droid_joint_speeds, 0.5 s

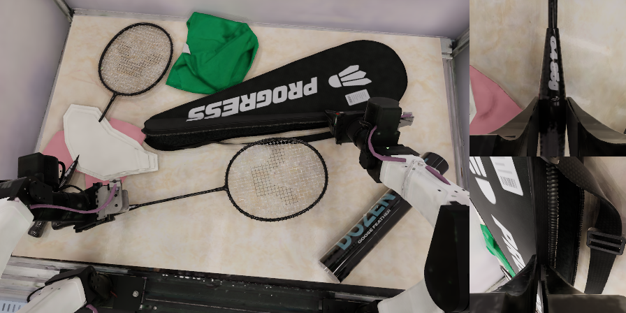R joints 6 112 59 8 -2 88, 480 -212 42, 69 12 -71, -71 -10 -70, 2. L joints 21 75 37 -58 33 94, 173 307 49, 11 -53 -84, -95 -30 7, 26. Camera 149 3 776, 25 3 -97, 10 -99 -1

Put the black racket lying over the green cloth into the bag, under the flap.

[0.00, 0.05, 0.22, -0.34, 0.01, -0.01, 1.00, -0.35, -0.28, -0.20, 0.25, -0.09, -0.53, 1.00]
